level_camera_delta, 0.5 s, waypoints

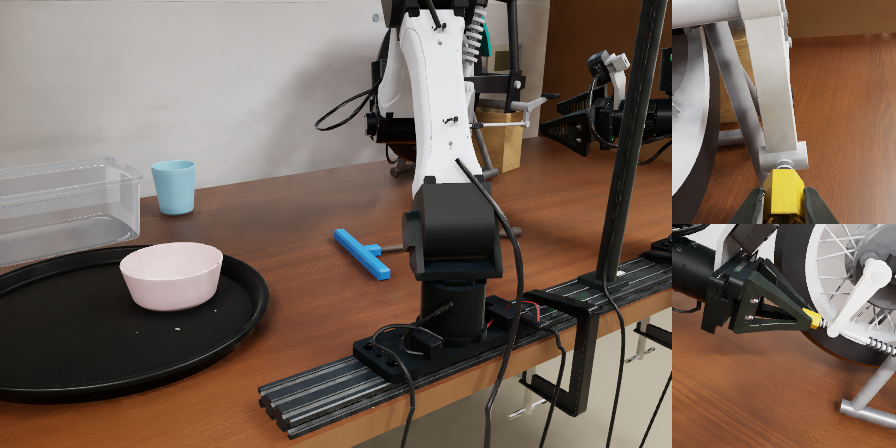R 348 153 987, -83 8 55, 52 -21 82, 95. L 198 188 1112, 67 14 73, 72 13 -68, 17. Camera 329, 0 31 95, 100 1 0

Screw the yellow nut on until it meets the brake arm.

R500500500 L503499500595520602485
